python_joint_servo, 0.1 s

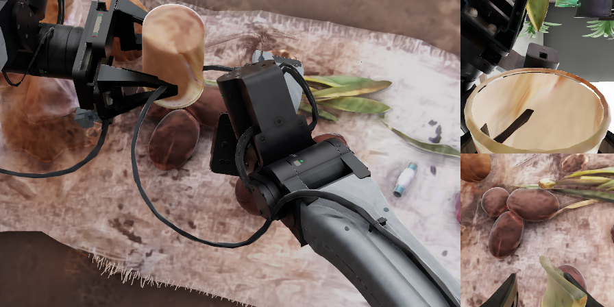R joints 37 79 59 -27 10 29, 327 -16 176, 65 26 -71, 14 -96 -23, 33. L joints 3 94 78 -55 87 -110, 327 71 290, 7 -100 -5, 100 7 -1, 68. Camera -100 -69 841, 51 9 -86, 17 -99 0
right.servo_j([0.637, 1.370, 1.036, -0.475, 0.178, 0.507])
right.gripper.move(0.033)
left.servo_j([0.051, 1.642, 1.365, -0.957, 1.522, -1.916])
left.gripper.move(0.068)

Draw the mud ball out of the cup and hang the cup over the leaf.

right.servo_j([0.641, 1.363, 1.038, -0.487, 0.204, 0.505])
right.gripper.move(0.035)
left.gripper.move(0.065)
